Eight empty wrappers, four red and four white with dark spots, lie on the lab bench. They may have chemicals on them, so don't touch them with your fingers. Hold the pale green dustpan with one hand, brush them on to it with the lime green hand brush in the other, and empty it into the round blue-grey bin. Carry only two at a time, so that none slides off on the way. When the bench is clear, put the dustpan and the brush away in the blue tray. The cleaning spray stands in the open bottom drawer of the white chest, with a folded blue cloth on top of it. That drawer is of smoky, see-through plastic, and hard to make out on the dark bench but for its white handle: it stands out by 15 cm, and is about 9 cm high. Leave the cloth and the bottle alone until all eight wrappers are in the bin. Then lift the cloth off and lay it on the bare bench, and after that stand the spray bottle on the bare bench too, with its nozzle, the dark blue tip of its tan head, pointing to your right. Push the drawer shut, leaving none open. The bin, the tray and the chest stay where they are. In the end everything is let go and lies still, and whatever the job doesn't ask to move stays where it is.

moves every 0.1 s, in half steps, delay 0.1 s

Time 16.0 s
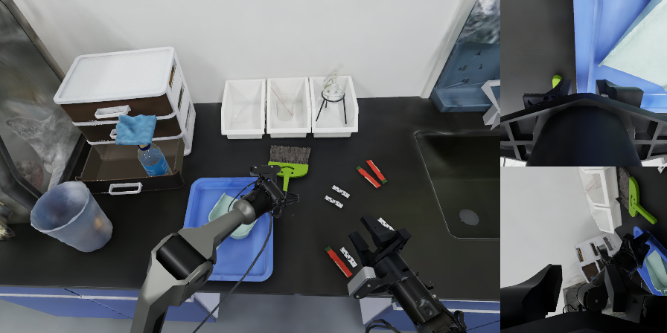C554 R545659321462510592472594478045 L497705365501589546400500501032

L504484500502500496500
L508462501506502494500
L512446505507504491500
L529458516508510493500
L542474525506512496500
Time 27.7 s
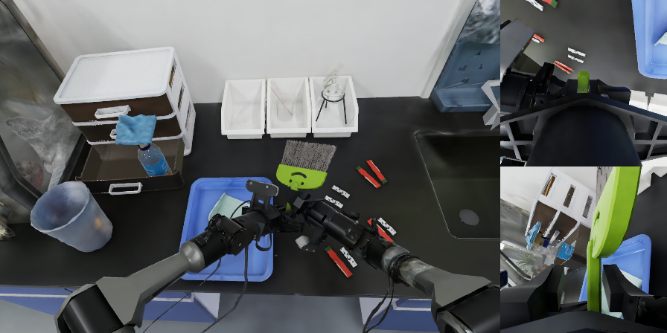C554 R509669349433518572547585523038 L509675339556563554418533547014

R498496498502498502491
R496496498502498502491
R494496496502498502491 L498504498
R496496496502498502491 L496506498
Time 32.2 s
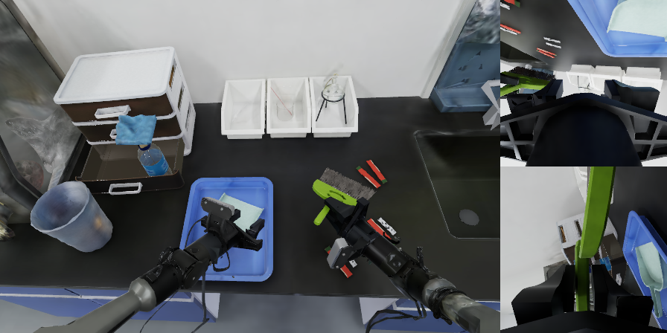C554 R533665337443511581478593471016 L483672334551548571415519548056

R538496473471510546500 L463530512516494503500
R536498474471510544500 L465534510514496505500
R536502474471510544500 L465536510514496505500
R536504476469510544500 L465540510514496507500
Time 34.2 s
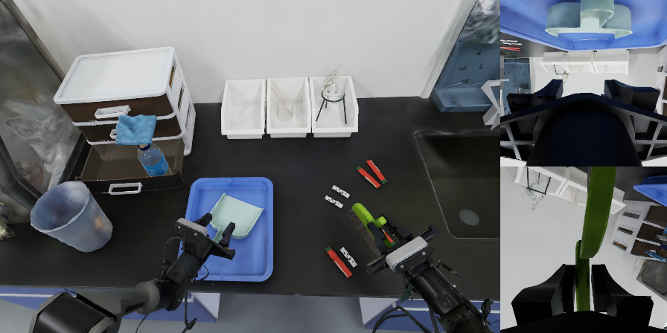C554 R556661325460513591414529458016 L464685340542527587410502543056

R508526501487504509500 L492514495
R504524502488502507500 L496514494
R504524502490502505500 L494514494
R504524504490502505500 L494514494
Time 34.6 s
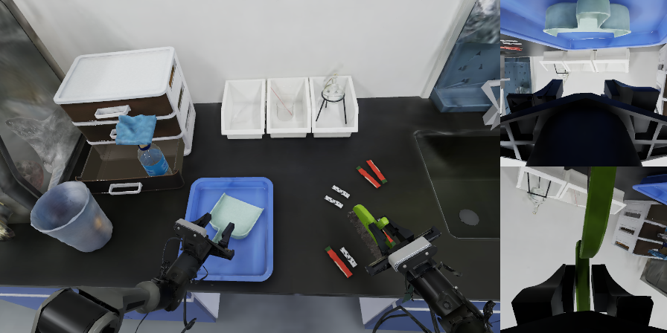C554 R557661324460513591413526458016 L464685340542526587410501543056

R504522504490502505500 L494514494
R504522504490502505500 L496512496
R504518502492502505500 L498506498
R502514502494502502500
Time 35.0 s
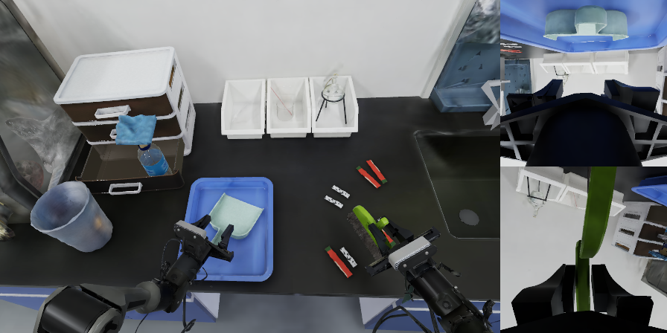C554 R557663325460515591412523458016 L463687339542527587410501543056

R502506502
hold
hold
hold
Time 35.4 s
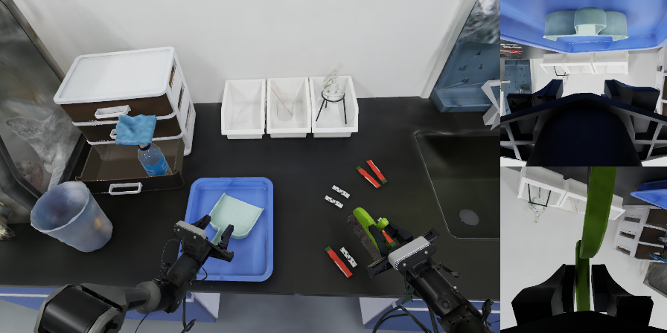C554 R558664325461517591412522458016 L463687339542527587410501543056

hold
L500512500496500502500
L498522498492500505500
L496546496486500507500
L496562494481500509500
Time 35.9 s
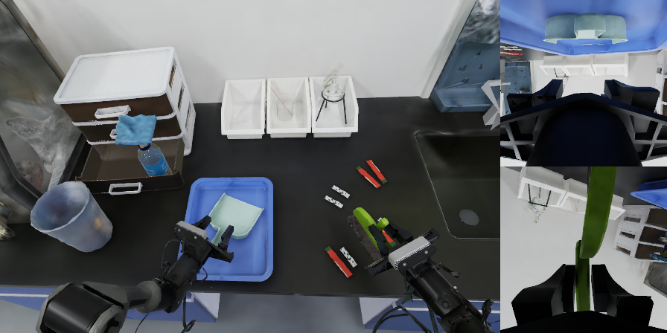C554 R558664325461517591412522458016 L463689339541529586410500543056

L495558492482500507500
L495550492484500507500
L495544490486500507500
L495538492486502505500
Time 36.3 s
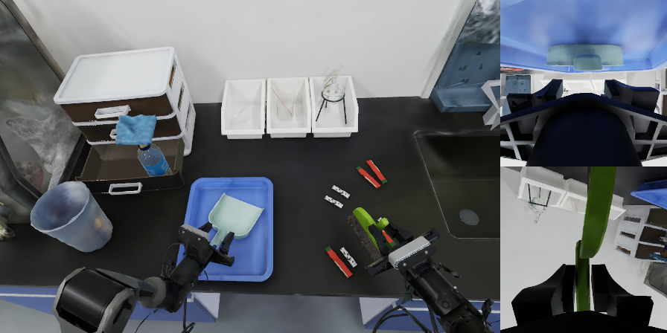C554 R558664325461517591412522458016 L462698338540539583410500543056

L495534492488502505500
L495530492490500503500
L497524492490500503500
L498520494492500503500
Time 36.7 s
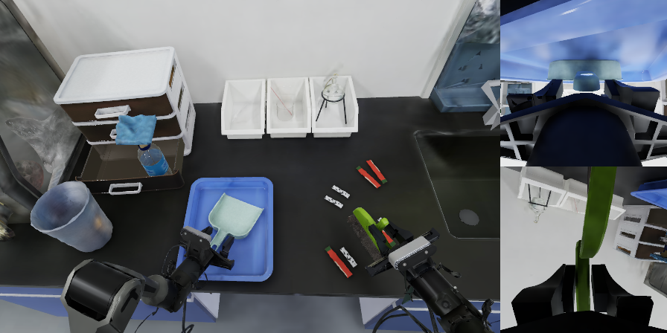C554 R558664325461517591412522458016 L461703337540543581410500544056

L498520494492500503500
L497524492490500503500
L498520494492500503500
L498514494494500500500
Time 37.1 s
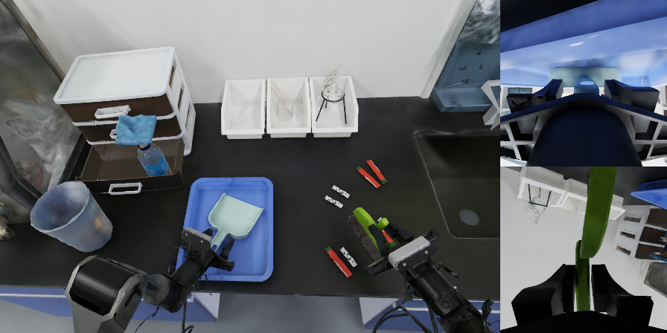C554 R558664325461517591412522458016 L461705336539546580410501544056

L498510496
L498506496
L500506496
L500504498
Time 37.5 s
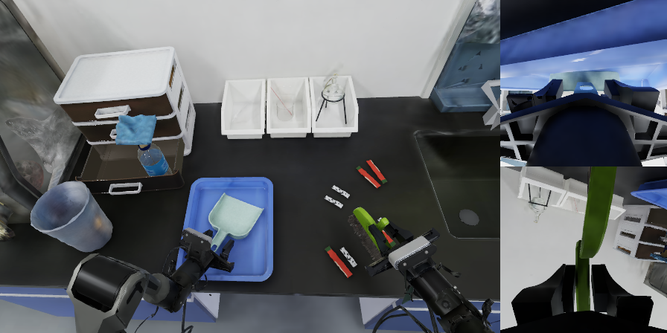C554 R558664325461517591412522458016 L461706336539547579410501544056

hold
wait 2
L500502498498500500460
L500502498498500502460
L500502498498500502460
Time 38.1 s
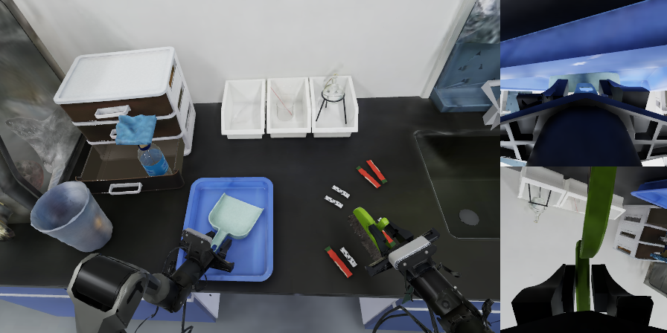C554 R558664325461517591412522458016 L461707336539548579410501544026

L500500500500500500475
L498500500500498500476
L500500500500500500476
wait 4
L500490500
L500480502
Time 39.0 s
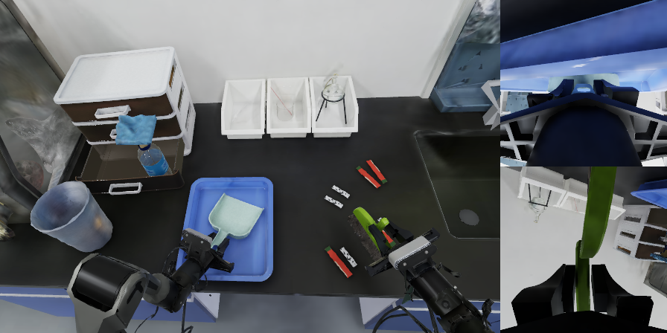C554 R558664325461517591412522458016 L461707336539548579410501544026

L502456500
L506434500504502498490
R500498500 L517420491508508495490
R500496500 L529414482512514495490
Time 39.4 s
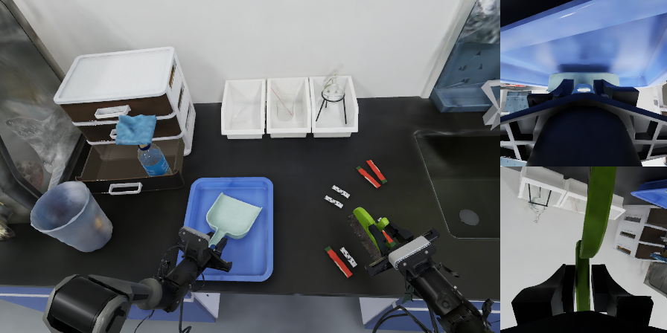C554 R558664325461517591412522458016 L460701334538550578410501543026

L529428482512514495490
R498496500 L544442473512520495490
R498492498 L556450462512524495490
R498492498 L560456460512526495490
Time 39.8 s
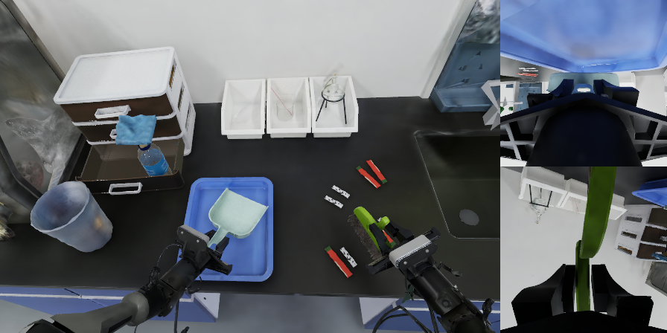C554 R558664325462517591411521459016 L464691330545545577414500551026

R496492498 L565468456510528495490
R496492498 L573478453508528495490
R496492498 L579480451508530493490
R498492498 L554484468506520496490
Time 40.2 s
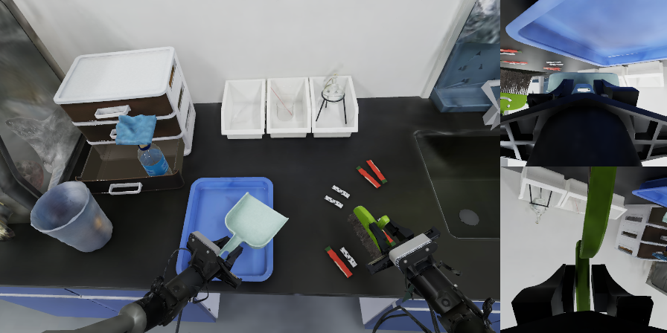C554 R558663326462517591411521459016 L476687321559542569424500565026

R498496496 L554484470506520496490
R498498496 L564482466508524493490
R498498496 L577482457508530493490
R496498496 L558482474508522493490
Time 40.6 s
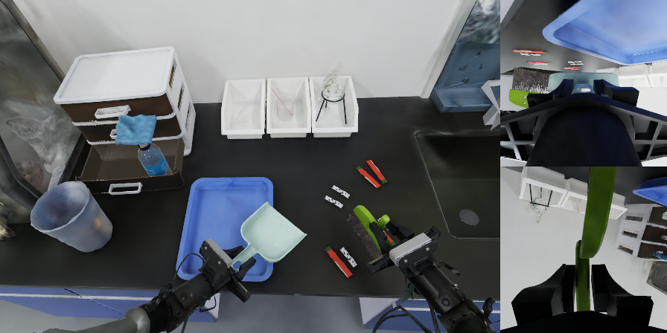C554 R558663326462517591411521459016 L485687314568541561433500575026

R496500496 L560490474508520493490
R498502496 L568494467508524493490
R500504498 L574496463508526493490
R498504498 L558492474506520494490
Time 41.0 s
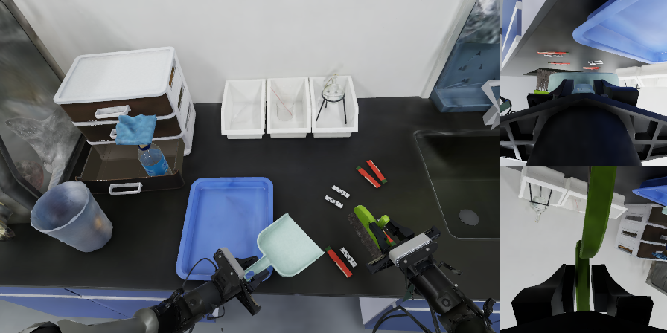C554 R558663325462517591412522459016 L492688308574541553442500581026

R498506496 L549494479505516492490
R498506496 L543498481503512492490
R498506496 L541498481503512492490
R498508496 L537496486504510494490
